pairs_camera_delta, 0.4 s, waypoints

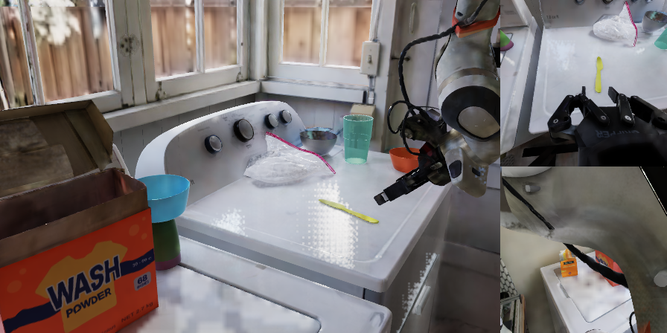R 289 61 935, -53 48 70, 68 -24 69, 55. Camera 462, 0 -94 -34

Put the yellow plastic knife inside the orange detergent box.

position x=+13 y=+15 z=+25 rotation rx=+2.9 ry=+5.2 rz=+4.1 grip=+1
